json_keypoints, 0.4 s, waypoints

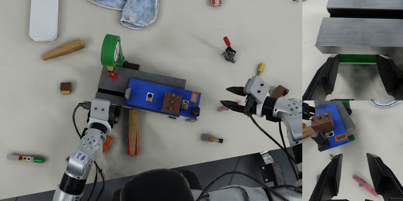R 259 -244 111, 54 69 -48, 73 -66 -14, 35. L 335 84 9, 77 -35 -54, -41 -91 0, 54. Camera 81 8 926, 25 -5 -97, -21 -98 0
{"right": {"points": [194.6, -327.0, 169.3, 238.7, -225.5, 115.3, 279.4, -262.3, 107.6]}, "left": {"points": [243.2, 126.0, 74.0, 320.0, 50.4, 9.6, 350.6, 117.8, 9.4]}}

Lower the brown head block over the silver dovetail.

{"right": {"points": [194.7, -327.1, 169.2, 238.3, -225.2, 115.2, 279.6, -262.6, 107.4]}, "left": {"points": [228.2, 130.3, 75.5, 314.6, 75.6, 10.6, 327.6, 106.3, 10.5]}}
